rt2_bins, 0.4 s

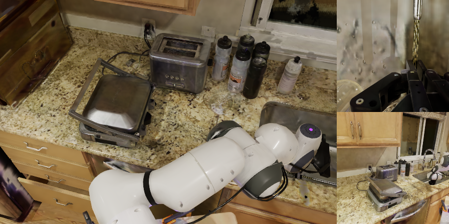R 311 -689 -130, 1 -19 -98, -92 39 -9, 8. Camera -251 -59 1046, 64 -8 -77, -13 -99 0

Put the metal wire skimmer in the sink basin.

0 128 128 106 128 128 128 255
